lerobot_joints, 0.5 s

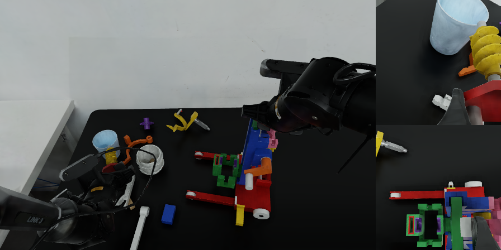R joints 38 89 -74 -29 57 61, 350 -139 278, 54 -8 -84, -21 -98 -4, 28. L joints -27 102 -23 -47 -46 -9, 348 245 111, 83 15 -54, 36 -88 30, 56. Camera 20 25 635, 68 3 -73, -1 -100 -4
{"right_j1.pos": 38.3, "right_j2.pos": 88.9, "right_j3.pos": -73.8, "right_j4.pos": -29.2, "right_j5.pos": 57.4, "right_j6.pos": 61.3, "right_grip.pos": 28, "left_j1.pos": -26.6, "left_j2.pos": 102.1, "left_j3.pos": -22.7, "left_j4.pos": -46.8, "left_j5.pos": -46.2, "left_j6.pos": -9.4, "left_grip.pos": 56}

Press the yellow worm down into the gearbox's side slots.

{"right_j1.pos": 41.3, "right_j2.pos": 85.3, "right_j3.pos": -77.7, "right_j4.pos": -29.7, "right_j5.pos": 63.8, "right_j6.pos": 61.0, "right_grip.pos": 29, "left_j1.pos": -35.3, "left_j2.pos": 101.8, "left_j3.pos": -28.3, "left_j4.pos": -43.1, "left_j5.pos": -44.9, "left_j6.pos": -16.2, "left_grip.pos": 15}
